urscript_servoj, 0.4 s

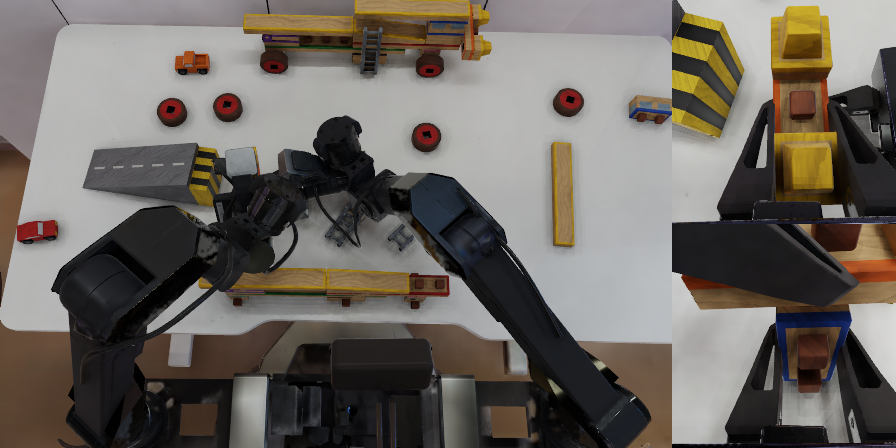R joints 41 163 -102 -35 55 -22, 362 165 32, -15 96 -25, 99 15 0, 31. L joints -39 117 -37 -32 38 -34, 360 167 90, 78 14 -61, 17 -99 -1, 31. Camera -1 33 954, 32 0 -95, 0 -100 0
servoj([0.7164, 2.8517, -1.7871, -0.6106, 0.9683, -0.3825]) # right
rq_move(173) # right
servoj([-0.6860, 2.0363, -0.6433, -0.5622, 0.6673, -0.5931]) # left
rq_move(173) # left

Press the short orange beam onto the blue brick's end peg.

servoj([0.7165, 2.8517, -1.7871, -0.6105, 0.9687, -0.3849]) # right
rq_move(255) # right
servoj([-0.6893, 2.0134, -0.6168, -0.5639, 0.6660, -0.5954]) # left
rq_move(255) # left
